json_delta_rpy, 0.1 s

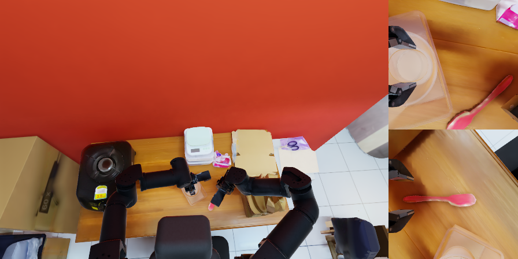R 345 -203 88, 1 0 -100, 57 82 0, 50. L 370 -18 49, 3 -12 -99, -97 -25 0, 57. Camera 77 -41 1329, 47 0 -88, -3 -100 -1

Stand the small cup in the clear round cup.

{"left": {"position": {"x": 0.4, "y": 0.1, "z": -1.8}, "grip": 0.51}}
